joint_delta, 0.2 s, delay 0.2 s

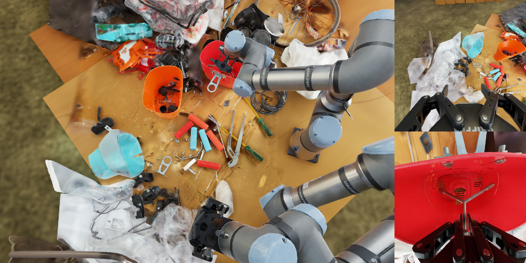R joints -95 -98 -120 -46 68 -83, 466 -498 119, 5 -39 -92, 97 -20 14, 16. L joints -45 -53 -111 -85 70 43, 375 270 434, 49 0 -87, -4 -100 -2, 88. Camera 380 249 1213, 10 -29 -95, -95 -32 0

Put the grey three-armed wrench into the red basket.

R503490493516500503517 L500500500500500500501
